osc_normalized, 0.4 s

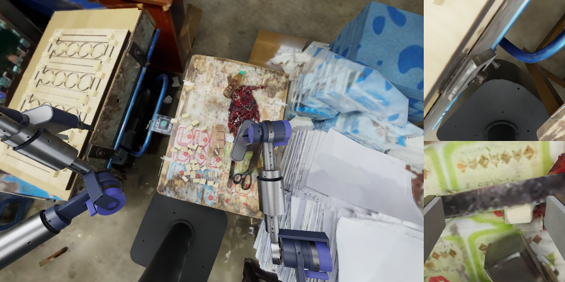R 611 -100 71, 0 1 -100, 100 1 0, 55. L 415 473 246, 0 -2 -100, 66 -75 1, 90. Camera 496 -23 816, 12 5 -99, 36 -93 0

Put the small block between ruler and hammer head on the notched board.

[0.063, -0.177, -0.074, -0.009, -0.005, 0.250, -0.23, 0.000, 0.000, 0.000, 0.000, 0.000, 0.000, -1.00]
